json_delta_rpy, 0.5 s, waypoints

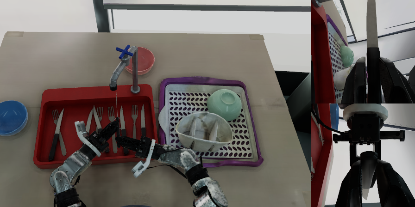R 345 62 136, 27 96 12, -20 -6 98, 17. L 395 74 147, 75 -65 10, -20 -8 98, 16. Camera 12 2 885, 52 -6 -85, -3 -100 6

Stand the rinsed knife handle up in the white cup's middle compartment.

{"right": {"position": {"x": 1.3, "y": 2.3, "z": 2.6}, "rotation": {"roll": -0.2, "pitch": -0.6, "yaw": 0.2}, "grip": 0.00}, "left": {"position": {"x": -0.4, "y": -0.6, "z": 0.2}, "rotation": {"roll": -0.1, "pitch": -0.1, "yaw": -0.3}, "grip": 0.00}}
